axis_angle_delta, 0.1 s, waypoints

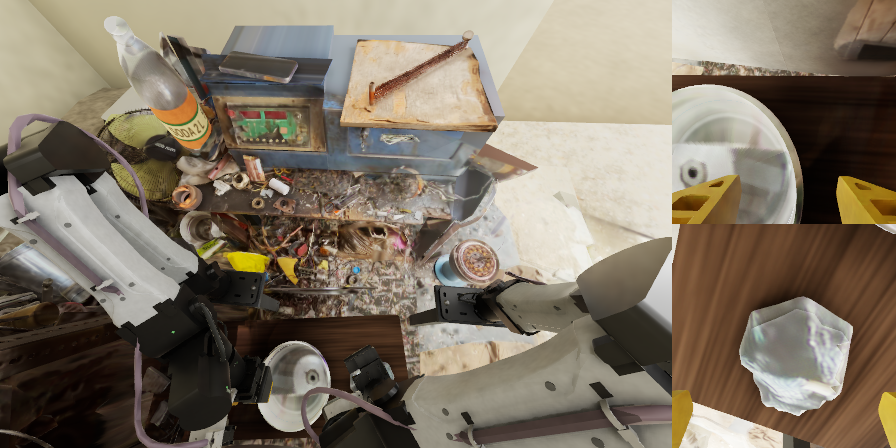R -177 -62 18, -3 5 -100, 85 53 0, 93. L -207 180 46, -53 -20 -82, -17 98 -13, 48. Camera -81 -2 586, 43 7 -90, 8 -100 -4

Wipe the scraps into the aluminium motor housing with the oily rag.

right position: 0.0 0.5 -2.0; rotation: 0.35 -0.10 -0.93 0.9; gripper: 9.4
left position: -0.5 0.0 -2.0; rotation: 0.62 0.71 -0.32 0.6; gripper: 4.7
